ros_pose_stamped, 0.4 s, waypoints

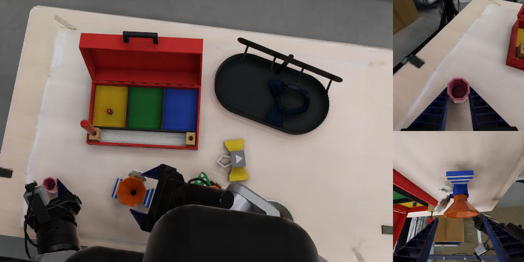R 184 146 102, 10 63 -77, -99 16 0, 81. L 178 371 30, 70 41 -58, 50 -86 -1, 34. Camera 137 10 1222, 18 2 -98, 14 -99 0
right_pose: {position: {x: 0.1836, y: 0.1460, z: 0.1021}, orientation: {x: -0.612, y: 0.715, z: 0.219, w: 0.259}}
right_gripper: {position: 0.0813}
left_pose: {position: {x: 0.1775, y: 0.3715, z: 0.0297}, orientation: {x: -0.858, y: -0.231, z: -0.442, w: 0.122}}
left_gripper: {position: 0.0337}

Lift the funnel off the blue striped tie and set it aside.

right_pose: {position: {x: 0.1844, y: 0.1588, z: 0.0856}, orientation: {x: -0.613, y: 0.714, z: 0.219, w: 0.258}}
right_gripper: {position: 0.0821}
left_pose: {position: {x: 0.1774, y: 0.3717, z: 0.0297}, orientation: {x: -0.858, y: -0.231, z: -0.442, w: 0.122}}
left_gripper: {position: 0.0000}
